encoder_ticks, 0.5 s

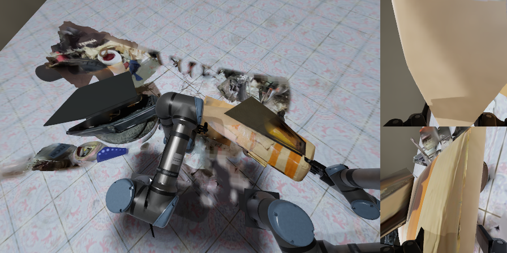R joints -152 -144 -117 -52 155 -57, 286 -600 135, 67 68 -31, -7 -35 -93, 69. L joints -101 -173 -110 90 89 90, 582 52 133, 96 -19 -23, -22 5 -97, 55. Camera 84 5 1017, 37 11 -92, 12 -99 -7
317,406,716,1462,3811,1396,69,903,80,794,3072,3066,3071,55

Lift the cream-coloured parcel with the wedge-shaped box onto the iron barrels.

317,394,718,1469,3811,1397,28,903,68,803,3072,3066,3071,17
